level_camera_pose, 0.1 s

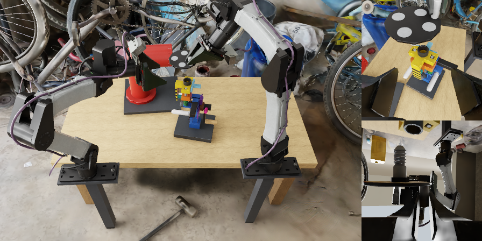R 38 630 821, -56 81 -16, 33 4 -94, 14. L -70 674 810, 95 7 29, 29 -1 -96, 86. Camera 1402, 0 75 66, 100 0 0
R509657455444581484533504406014 L482668453595507529529499404086

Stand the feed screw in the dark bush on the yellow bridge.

R510658451442579480532499405000 L482668453595507529529499404087
